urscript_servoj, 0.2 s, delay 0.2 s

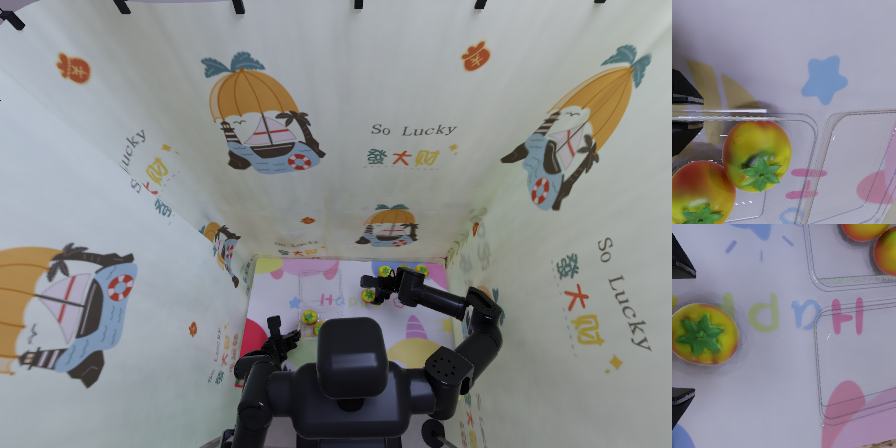R joints -49 -51 86 -109 -29 45 28, 362 -133 108, 4 37 -93, 99 -13 -1, 80. L joints 47 17 10 -124 42 53 -1, 200 218 51, 43 -36 -82, 2 -91 41, 12. Camera 55 16 1454, 44 1 -90, -3 -100 -2
servoj([-0.8496, -0.8854, 1.5025, -1.9085, -0.5001, 0.7933, 0.4950]) # right
rq_move(64) # right
servoj([0.8157, 0.3002, 0.1681, -2.1653, 0.7386, 0.9335, -0.0241]) # left
rq_move(227) # left

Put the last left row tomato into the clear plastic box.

servoj([-0.8369, -0.8500, 1.5139, -1.8545, -0.4848, 0.7703, 0.4877]) # right
rq_move(248) # left
